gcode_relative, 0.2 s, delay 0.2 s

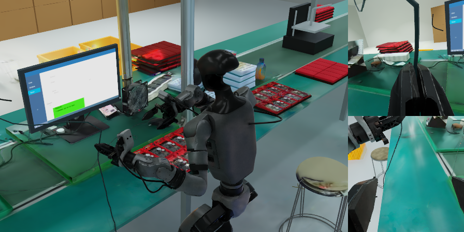R 172 195 263, 4 97 -23, 100 -5 -1, 80. L 162 432 271, 89 40 20, 43 -89 -17, 3. Camera -796 1013 958, 64 -61 -47, -69 -72 0

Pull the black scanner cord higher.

T1 G91 G1 X-1.7 Y6.2 Z-1.0 A0.0 B0.2 C0.4 S79.8
T2 G91 G1 X1.9 Y-5.3 Z9.4 A0.4 B-0.9 C-1.3 S0.0
